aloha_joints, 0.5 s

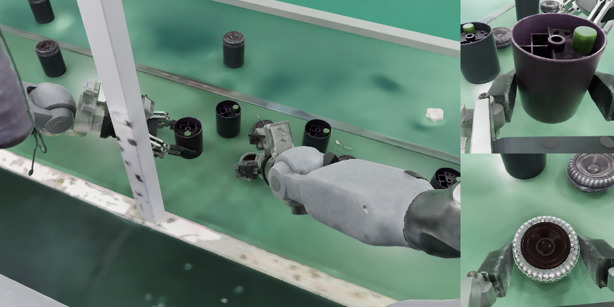R joints -150 -56 85 87 100 -9 10, 622 -19 16, 52 47 -71, 67 -74 0, 61. L joints 152 43 -79 -78 -85 -28 30, 582 109 75, 40 -85 -35, -91 -42 0, 61. Camera 21 -227 790, 60 26 -76, 40 -92 0
[2.653, 0.746, -1.374, -1.360, -1.476, -0.484, 0.527, 0.69, -2.622, -0.975, 1.486, 1.519, 1.746, -0.153, 0.182, 0.69]

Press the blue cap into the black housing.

[2.653, 0.746, -1.374, -1.360, -1.476, -0.484, 0.527, 0.54, -2.516, -0.934, 1.525, 1.621, 1.805, -0.247, 0.221, 0.55]
